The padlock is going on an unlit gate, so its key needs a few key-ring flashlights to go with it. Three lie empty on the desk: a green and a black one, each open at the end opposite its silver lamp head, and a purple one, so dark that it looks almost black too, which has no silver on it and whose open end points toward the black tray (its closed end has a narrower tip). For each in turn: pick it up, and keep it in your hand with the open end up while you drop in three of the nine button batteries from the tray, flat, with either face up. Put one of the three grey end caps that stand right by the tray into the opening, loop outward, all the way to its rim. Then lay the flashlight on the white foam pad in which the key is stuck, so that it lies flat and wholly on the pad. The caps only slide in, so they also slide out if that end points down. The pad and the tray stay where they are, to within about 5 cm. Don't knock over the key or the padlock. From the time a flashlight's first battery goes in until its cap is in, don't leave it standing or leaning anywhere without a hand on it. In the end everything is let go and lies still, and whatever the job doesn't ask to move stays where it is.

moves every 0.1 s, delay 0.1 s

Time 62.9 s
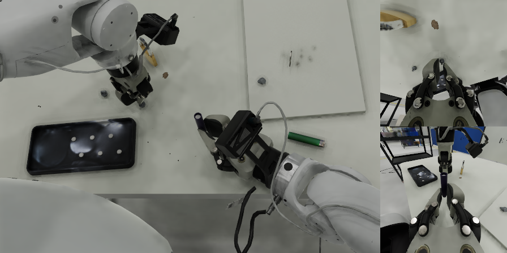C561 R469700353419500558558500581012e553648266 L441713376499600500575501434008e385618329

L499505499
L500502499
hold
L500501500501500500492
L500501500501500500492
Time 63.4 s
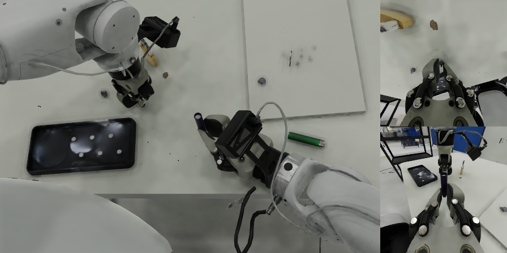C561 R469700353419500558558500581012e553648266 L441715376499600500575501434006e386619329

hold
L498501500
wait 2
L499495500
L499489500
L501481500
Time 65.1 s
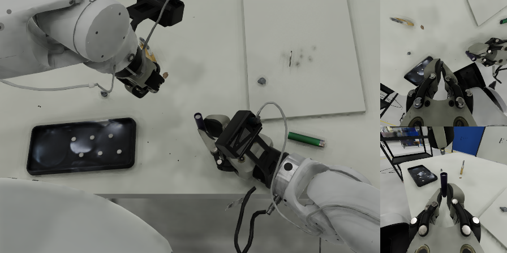C561 R469700353419500558558500581012e553648266 L455684364513597521580502440002e371608330

L517493486504500496499
L516497488503501496499
L516499489505499496499
L518500485505500496499
L515500487503500497499
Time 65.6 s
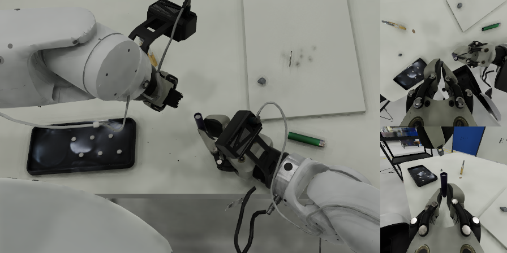C561 R469700353419500558558500581012e553648266 L463682357520593531582502443002e372612330

L512501490502500498499
L508500494
L506501495e502510497
L505503497e502511497
L507505495
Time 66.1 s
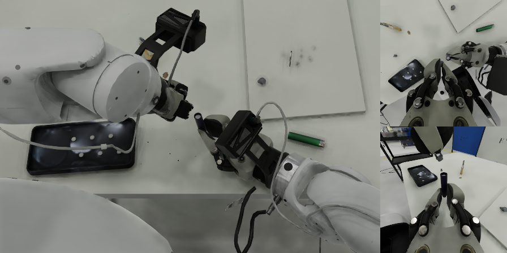C561 R469700353419500558558500581012e553648266 L467683353522592534582502443002e374615329

L506504496
L506504497
L504503498
L502501500
L502499501
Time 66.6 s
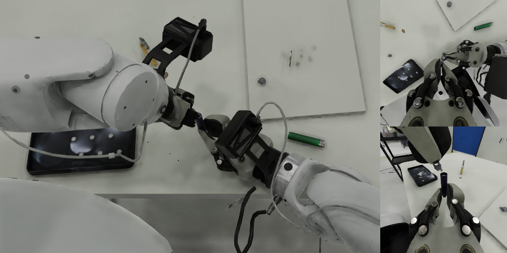C561 R469700353419500558558500581012e553648266 L469686351522592533582501443002e376618328

L502498501
L502498500
L501498501
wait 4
L504501501
L507502502
L506503502
L504503501
L502503500
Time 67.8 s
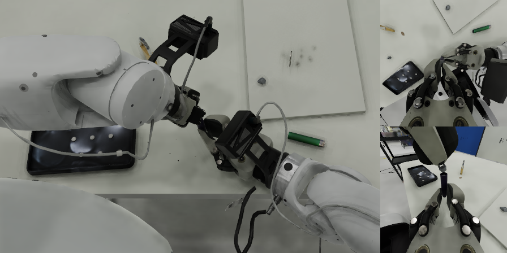C561 R469700353419500558558500581012e553648266 L471686352522592533582501443002e378619329

L501503499e499508497
L500503499e498509496
L500504498
L499503498
L499502498
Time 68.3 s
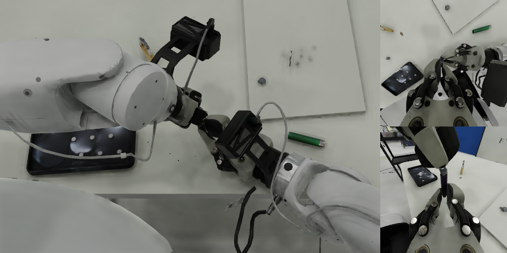C561 R469700353419500558558500581012e553648266 L471687352522592533582501443002e378621328

L498502498
L498502498
L498502498498500501499
L499502498496500503499e505503499
L500502499490500506499e514499503
L502502501487500508499
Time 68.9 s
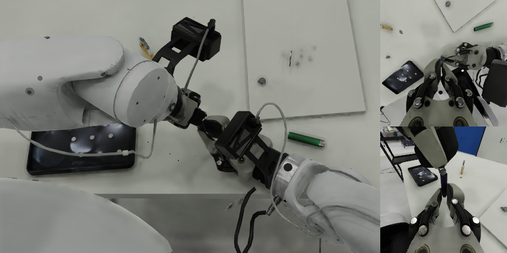C561 R469700353418500558558500582012e553648266 L471688352519594529582501442002e380621328

L502501502486499509499
L502501502486499509499
L502501502486500509499
L502502503486500510499
L502501502492500506499e523485503
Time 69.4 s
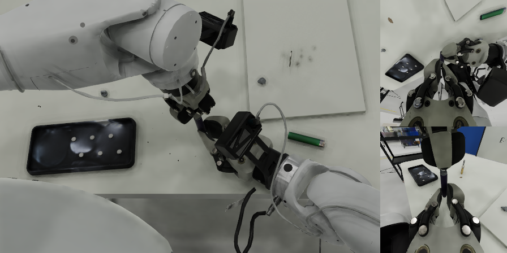C561 R469700353419500558558500581012e553648266 L471689353503600505581500442002e391616330

L502500501e508489502
hold
hold
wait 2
L500501499500500500517
L500501500500500500517
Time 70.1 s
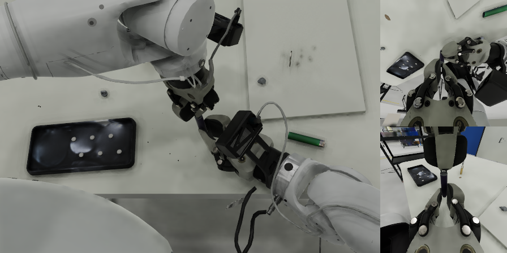C561 R469700353419500558558500581012e553648266 L472689353500600501582501442004e397613330

L500500500500500500513
L499500500
hold
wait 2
L500494500
L500488500
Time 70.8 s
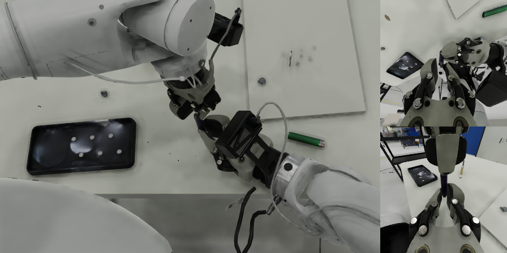C561 R469700353419500558558500581012e553648266 L472688353500600501581501442018e396612331

L485488500502498499500
L471491500503496498500e464486505
L474496501503497499500e470485504
L472497503503498500500
L467499500502498499500
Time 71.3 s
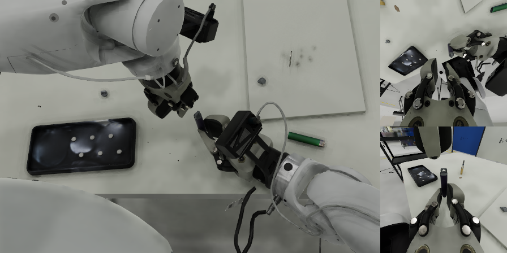C561 R469700353419500558558500581012e553648266 L463685353501600504584501445018e386608332

L461500500501497499500
L474501499
R509496503 L475501500501499500500e476492496
R518493506500500499490 L469502499502499499500e470491494
R525490509 L461501501502498500500
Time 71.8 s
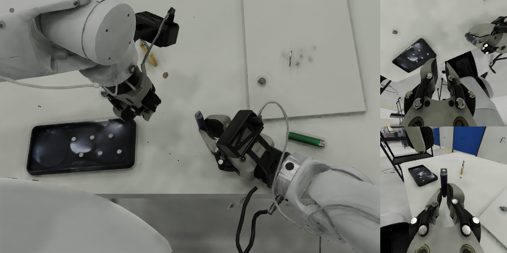C561 R471699353418500558558501582012e554647266 L449685353503600506585501447018e371606331

R517492507 L473501500
R521495509497502495490 L475501500501499499500
R528496511493502492490 L469502500502499499500
R537494514493502490490 L461503500502498500500
R525495510496502494490 L474502499
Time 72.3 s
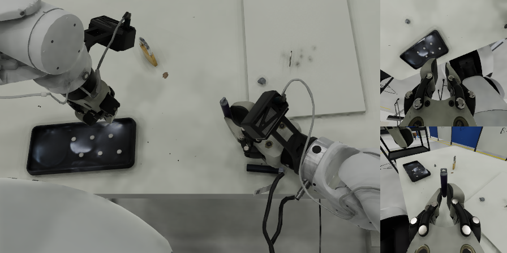C561 R482697357420511559559502581012e560641265 L433686353504600508586501449018e357604326

R525496510496502494490 L475503499501498499500
R529499511494502492490 L469504499
R538497515494503491490 L461505499501498500500
R525496511497502494490 L474503500
R525497511496501494490 L475503499502498499500
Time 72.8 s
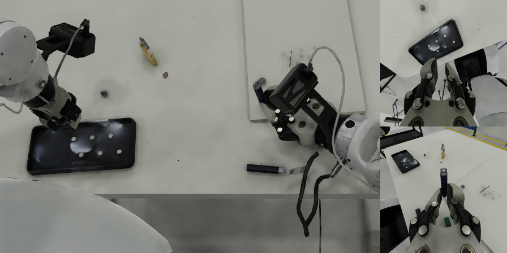C561 R497697362424526560562503578012e566634264 L418687353504599510588501452018e344603318

R530500512493501492490 L470504499502498499500
R539499516494503490490 L461506498502497500500
R527498512497503494490e503496498 L474505499
R526500512495502493490e502497500 L476507498501498499500
R530505512492502491490 L473510499503497498500
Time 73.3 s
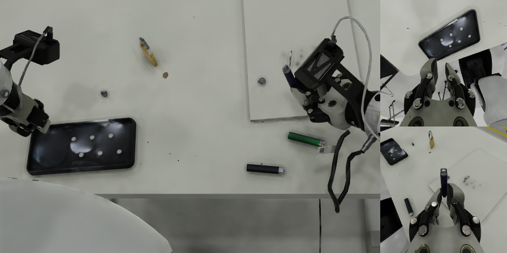C561 R510698366430542558564503576012e568629264 L405689353505599513589501454018e334602310

R533501516493503490490 L468512499503496499500
R534501517492504488490 L481507498
R535504518490504486490 L493502499e496505494
R523500513494502492490 Le499505497
R514501512494502492490
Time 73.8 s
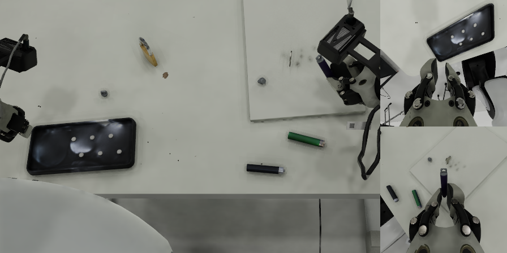C561 R526701372442563552569503573012e568626269 L396692353506598516590501457018e329603303

R516508510489503487490
R513506512489504485490
R508505511489504486490
R501506507488503486490
R498506506488503486490
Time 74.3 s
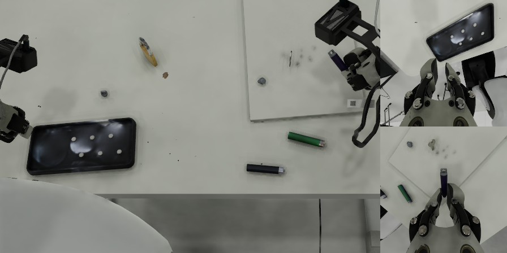C561 R533705375462584539574502568012e565625277 L396693353506598516590501457018e329603303

R496507505488502487490
R496510505488500487490
R496511505487500487490
R496509504487500488490
R497505504492500493490
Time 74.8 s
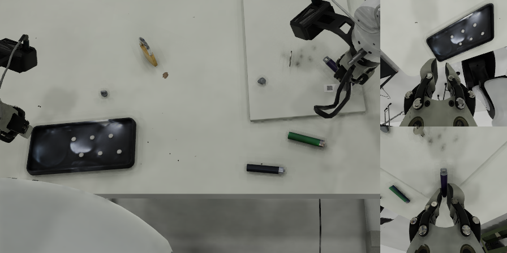C561 R532711376484597518575500566012e555626290 L396693353506598516590501457018e329603303

R498504503494500494490
R500506501492500492490
R497505502494500494490
R497504503495500495490
R501504501495500495490
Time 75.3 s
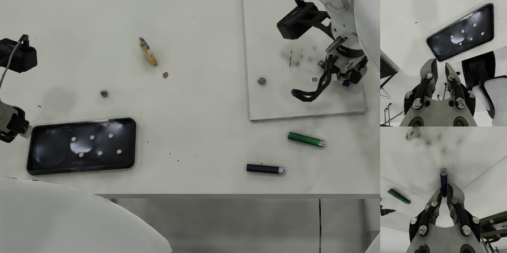C561 R531714377495600505575500566012e545626300 L396693353506598516590501457018e329603303

R499504501496500496490
R499503501497500496490
R500502500498500498490
hold
hold
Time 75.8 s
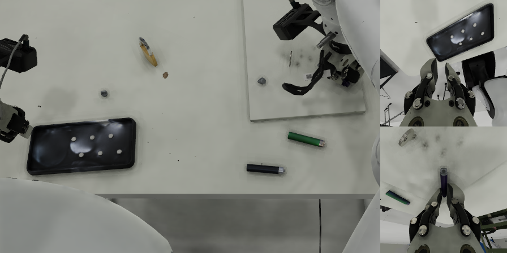C561 R531715378500600500575500566012e539626304 L396693353506598516590501457018e329603303

hold
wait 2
R500500500
R500499500
R500499500500500499514
R500499500500500499513
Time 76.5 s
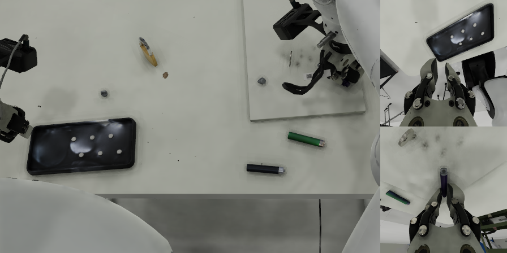C561 R531715378500600500575500566012e538625304 L396693353506598516590501457018e329603303

R500499500500500500511
hold
hold
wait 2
R500492500
R500485500
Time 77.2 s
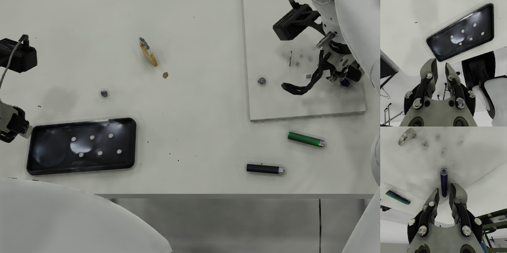C561 R531715378500600499575500566023e539625304 L396692353506598516590501457018e329603303

R494476499
R487471496
R476475497501498500500
R469481498e503489504
R467486498501498501500e499488506
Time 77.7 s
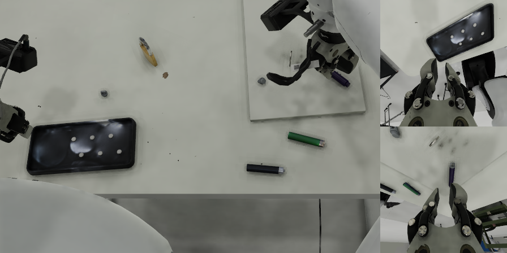C561 R525704376500600499575500566023e543623303 L396692353506598516590501457018e329603303

R468492501501497500500
R464497502
R463499501
R467504502500498500500
R471508504e480496511
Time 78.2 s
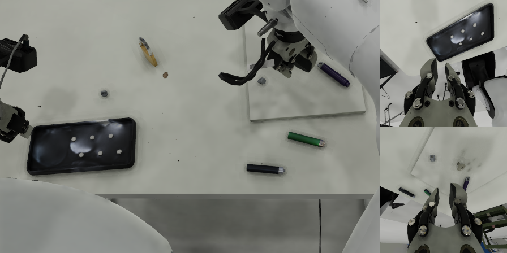C561 R508701376500600500573500568023e539621306 L396692353506598516590501457018e329603303

R476510505500498500500e481495510
R483507506
R489503504
R492505504
R496508504
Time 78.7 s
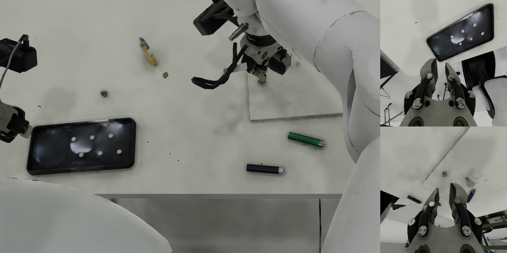C561 R499705378500600500572500570023e531620310 L396692353506598516590501457018e329603303

R495509503
R496509503e492497504
R496508503e492496504
R499506505
R497505505
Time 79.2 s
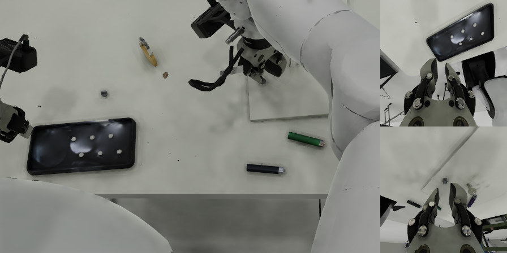C561 R497709380500600499572501569023e527620312 L396692353506598516590501457018e329603303

R497504503
R498503501
R499502500
hold
hold
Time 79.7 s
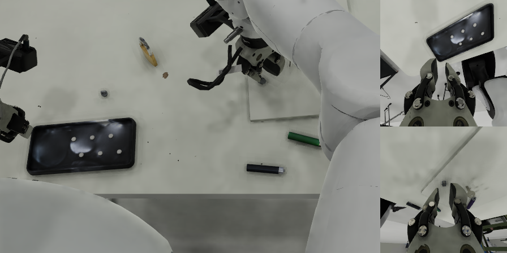C561 R497710381500600500572500569023e524620312 L396692353506598516590501457018e329603303

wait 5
R498505502501499500500
R496509504501498500500
R497510502
R498510501
R500508500
R500506499
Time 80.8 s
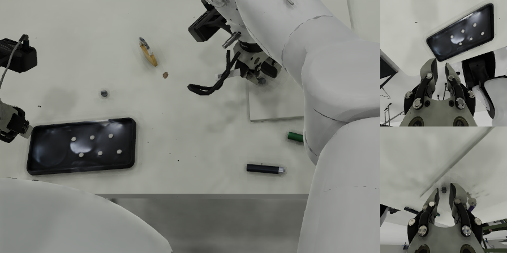C561 R496714382500600501571500571023e520622312 L396692353506598516590501457018e329603303

R500503500
hold
R500500500500499500476
R500500500500499500476
R500500500500500500487
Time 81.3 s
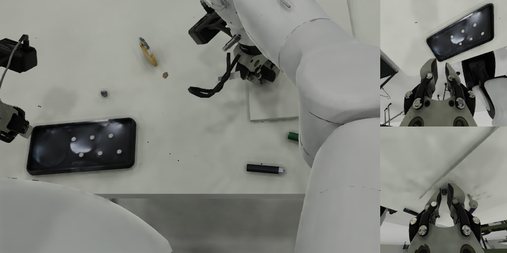C561 R496715382500600501570500571012e519622312 L396692353506598516590501457018e329603303

R500500500500500500490
R500500500500500500490
R500500500500500500490
R500495500
R500490500
R497483494502501502490
R492479488505503504490
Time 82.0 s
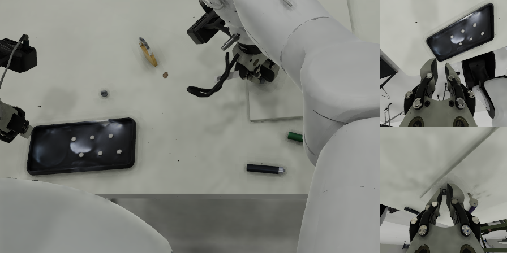C561 R495713381500600501571499571010e523622312 L396692353506598516590501457018e329603303

R488484481509505508490
R486489477512506510490
R485495471513506511490
R482498468514507511490
R481500466513507511490
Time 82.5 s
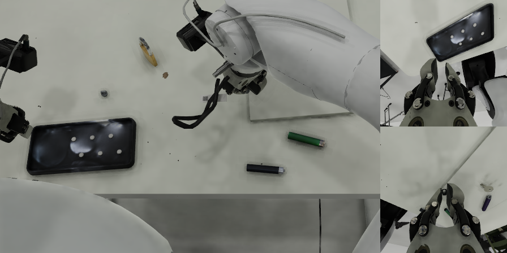C561 R486707371486596525579496561010e545623301 L396692353506598516590501457018e329603303

R480502464512507511490
R488502476507504507490
R488504476507504507490
R486503477512507509490
R483508468512507510490
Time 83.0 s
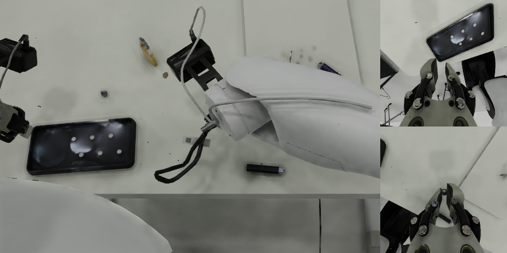C561 R479707361477586545586496552010e555628289 L396692353506598516590501457018e329603303

R485510469512507510490
R488514474510506509490
R491518477507505508490
R495513486503503504490
R499510493
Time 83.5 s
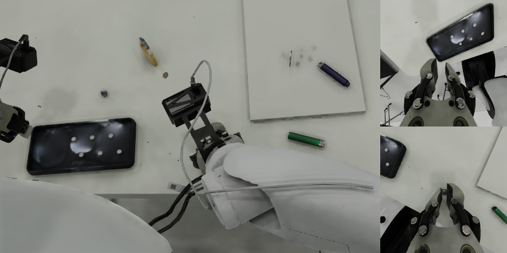C561 R472712350471572563591501542010e557638278 L396692353506598516590501457018e329603303

R501506500
R500504500
hold
R500500501500500500514
R500500501500500500512
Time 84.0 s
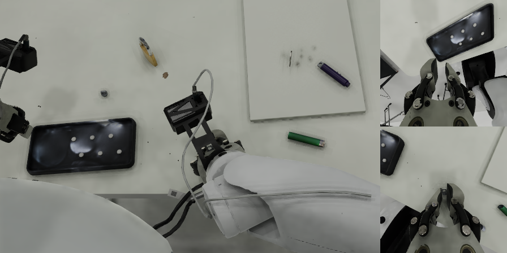C561 R472713350471572563591500541011e556639277 L396692353506598516590501457018e329603303

R500500501500500500510
hold
hold
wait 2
R500494500
R500488500
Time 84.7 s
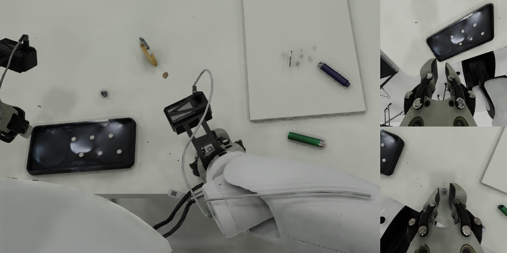C561 R472713350471572563591501541021e556639277 L396692353506598516590501457018e329603303

R501488500493500496500
R502492501486500493500e495494515
R499490504485499492500e490494520
R498491504485500492500
R499493504485500492500
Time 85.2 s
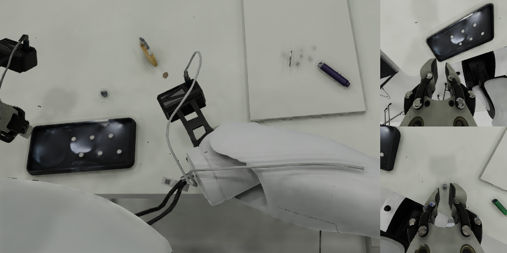C561 R472711348478586546591501542021e554636283 L396692353506598516590501457018e329603303

R499494505485500492500
R500496504485500492500
R500496504485500492500
R500498503484500491500
R500499503484500491500
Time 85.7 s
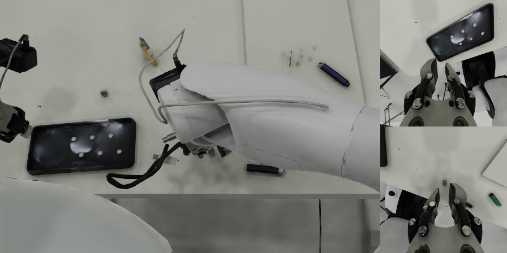C561 R473710347491598518591501541021e545631297 L396692353506598516590501457018e329603303

R500500502484500491500
R500501502484500491500
R500501502484500491500
R500502502484500491500e460483521
R500503502484500491500e455483519
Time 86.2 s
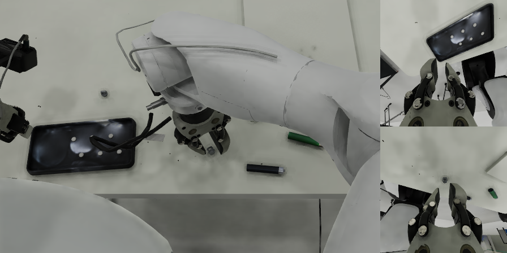C561 R472711346505599486591502541021e529627307 L396692353506598516590501457018e329603303

R504503505485500489500
R502502504491501494500
R502500504498500497500
R502499501
hold
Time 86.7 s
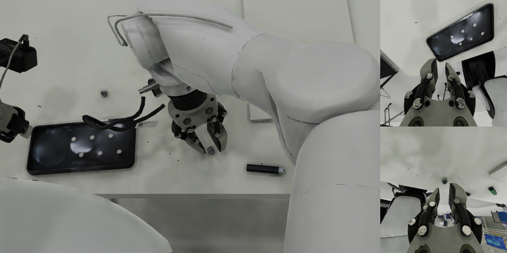C561 R473712347513594469591501541021e514622313 L396692353506598516590501457018e329603303

hold
hold
R500505502499500499500
R500509504497499498500
R499511501497499498500
R500511500
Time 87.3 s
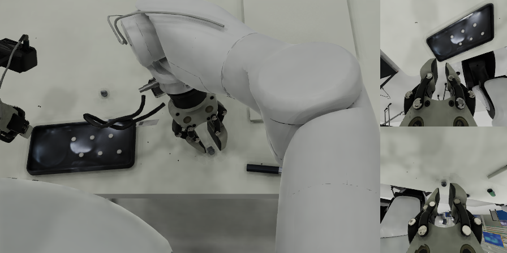C561 R473714348516593467591500542021e510622314 L396692353506598516590501457018e329603303

R500509499
R500508499e494495502
R500505500e496493502
R504501504
R501500502501500500479
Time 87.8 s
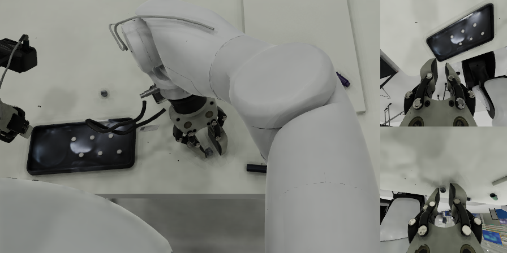C561 R473717347516593466591500542021e506622314 L396692353506598516590501457018e329603303

R499500501500500500479
R500500500500500500488
R500500500500500500490
R500500499500500500490
R501500500500500500490
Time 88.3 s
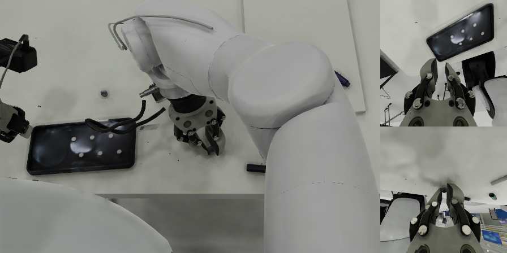C561 R473717347516593466591500542010e506621314 L396692353506598516590501457018e329603303

R501495501
R500490501
R495484505503499502490
R489481509505498505490
R486484513510496509490e521477507
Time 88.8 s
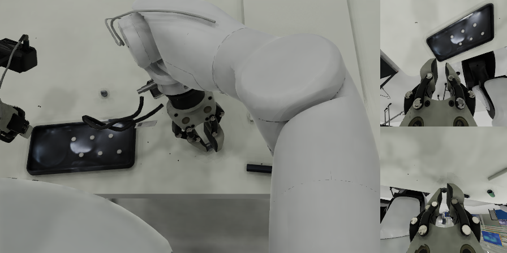C561 R472713348515594469590500543010e509619315 L396692353506598516590501457018e329603303

R487490513514495511490e529477505
R492493514515494510490
R489494513514494512490
R484494513515494513490
R483495513515495512490
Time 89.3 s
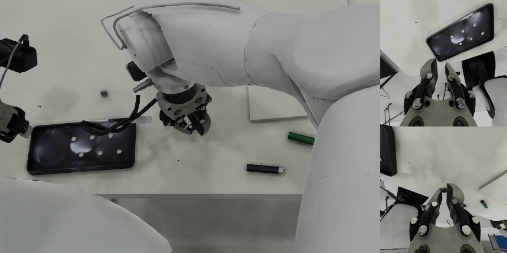C561 R465709356498600494585505552010e521612315 L396692353506598516590501457018e329603303

R482496514514495512490
R482497514514494513490
R483500513514494513490
R483501512514494512490
R483502512513495512490
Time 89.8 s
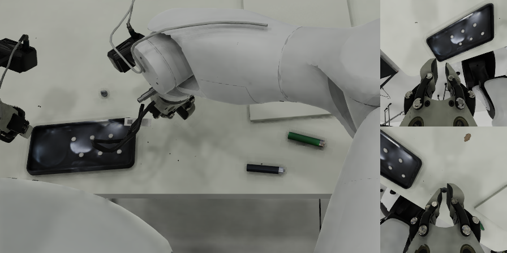C561 R456707366476595521578506562010e530614312 L396692353506598516590501457018e329603303

R483502511513495512490
R485504511514495512490
R485505509514494512490
R488507507513494512490
R490508507513495512490
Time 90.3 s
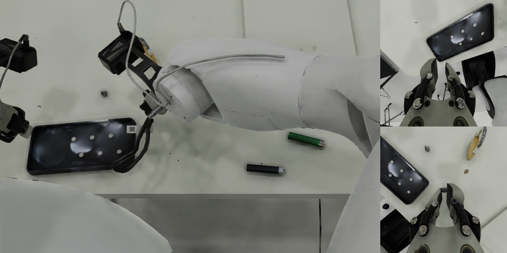C561 R446707373453578541569503572010e534620309 L396692353506598516590501457018e329603303

R494512507511496510490e502523489
R494516505509497508490e496523490
R497514503504499504490
R498511499
R498505499
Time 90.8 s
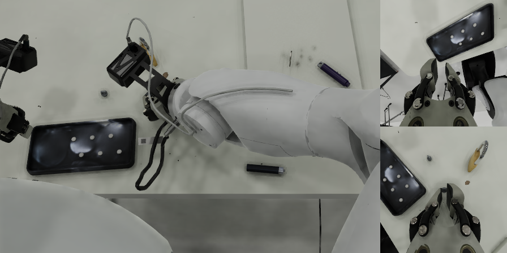C561 R444712377442564550565500576010e534628305 L396692353506598516590501457018e329603303

R498502499
R498501499500500500514
R499500499500500500512
R499500499500500500510
hold
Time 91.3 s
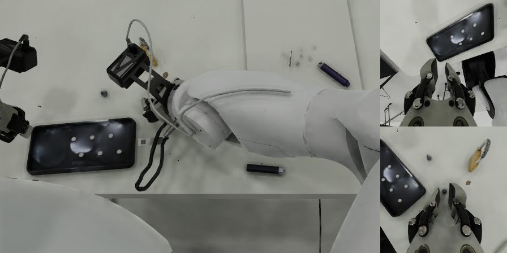C561 R443712377442564550565500576020e534628305 L396692353506598516590501457018e329603303

hold
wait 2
R499494500
R500488500
R501484502
R502483503
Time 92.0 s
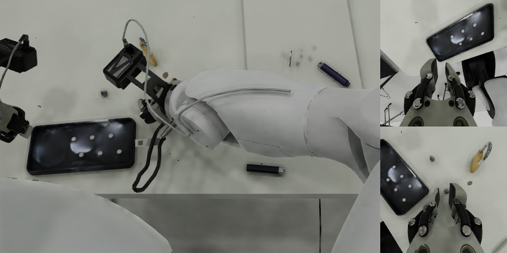C561 R443709376442564549565500576021e535627305 L396692353506598516590501457018e329603303

R502489503
R502494503
R502498502
R502499502
R502499502
R502499502
R501499502
hold
